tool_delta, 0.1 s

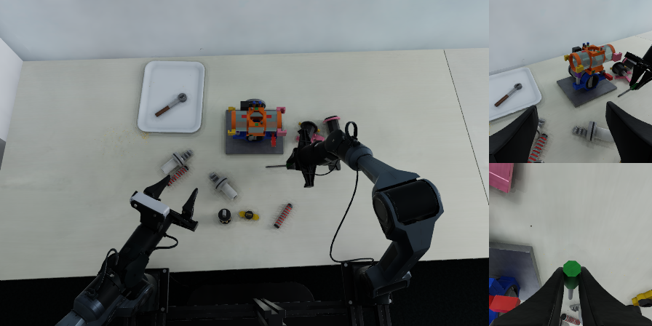R 151 940 334, -43 90 4, 6 7 -100, 13. L -142 782 220, 43 23 87, 90 -1 -44, 73. Camera 993, 1 94 34, 100 -1 0

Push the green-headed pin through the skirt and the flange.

R485518461504507457487 L500500500500500500501
